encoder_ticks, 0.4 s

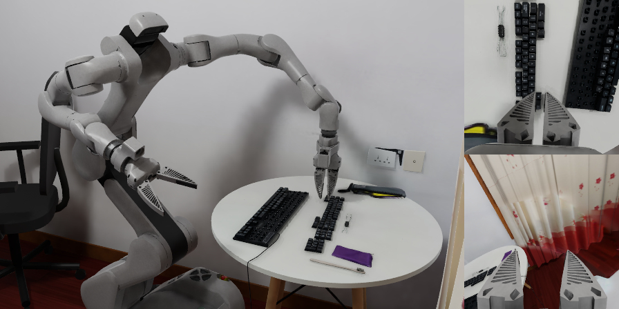R joints -123 16 13 -168 20 -29 10, 357 -273 244, 94 -2 -35, -12 -95 -28, 119. L joints -50 61 133 -87 -30 29 -50, 499 414 29, 1 0 -100, -97 -25 -1, 23. Base. Camera 1198 -1257 842, -52 78 -34, 83 56 0
650,2225,2191,132,2279,1722,2160,119,1480,2745,3557,1061,1710,2376,1475,23,0,0,2048

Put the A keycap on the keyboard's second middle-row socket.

650,2225,2191,132,2279,1722,2160,119,1470,2764,3566,1023,1710,2393,1486,23,0,0,2048
